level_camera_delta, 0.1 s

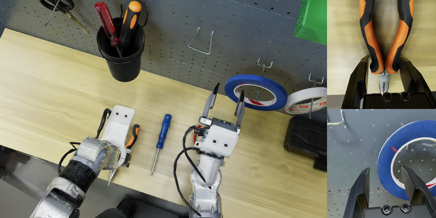R 126 726 223, 30 -10 95, 95 -1 -30, 42. L -108 951 137, 5 99 14, 95 0 -31, 40. Camera 964, 0 97 25, 100 0 0

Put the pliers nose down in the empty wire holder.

R491505474498500500501 L501495500500500500460
